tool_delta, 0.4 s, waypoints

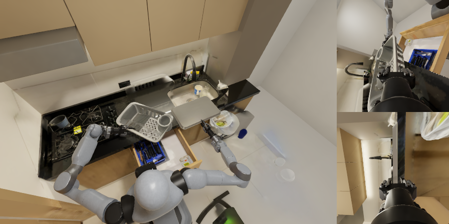R 316 1176 782, -48 -2 88, 0 100 2, 41. L -290 1062 614, 82 50 28, -27 77 -58, 39. Camera 1185, 0 80 61, 100 0 0

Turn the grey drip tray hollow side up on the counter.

R501501516501501500499 L499501526500500500493
